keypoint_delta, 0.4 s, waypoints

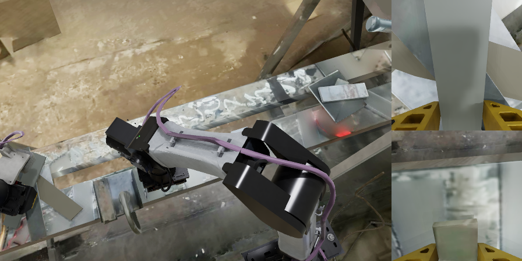R -69 786 199, 2 100 -2, 96 -1 28, 31. L -397 777 162, 5 99 16, 96 0 -27, 35. Camera 804, 0 92 38, 100 0 0

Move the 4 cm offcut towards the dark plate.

R504458503525499511465500494 L509462503466501508534501488
